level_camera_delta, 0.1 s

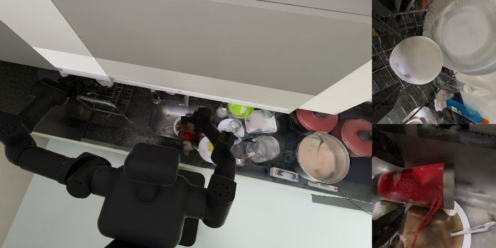R 53 1293 296, -17 91 -39, -1 39 92, 88. L -508 981 581, 44 71 55, 78 0 -62, 94. Camera 1340, 0 95 30, 100 0 0

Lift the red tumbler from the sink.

R498507495499500500499 L495476496504499497501
